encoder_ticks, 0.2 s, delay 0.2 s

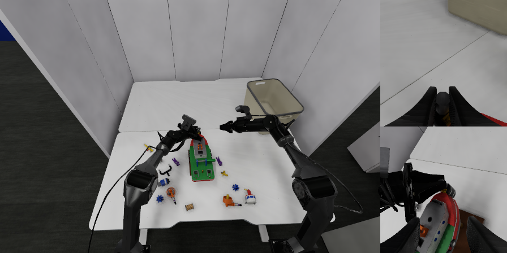R joints 8 111 -102 48 54 -26, 486 -103 290, 44 70 -56, 45 -72 -53, 49. L joints -19 126 -101 -65 23 73, 561 28 191, 64 -59 -49, -68 -74 1, 13. Camera -45 70 929, 65 0 -76, -3 -100 -3
2138,3314,888,2589,2668,1754,49,1837,3484,899,1306,2313,2873,13

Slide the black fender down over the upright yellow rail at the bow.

2163,3279,965,2512,2641,1681,72,1836,3482,901,1308,2310,2872,31
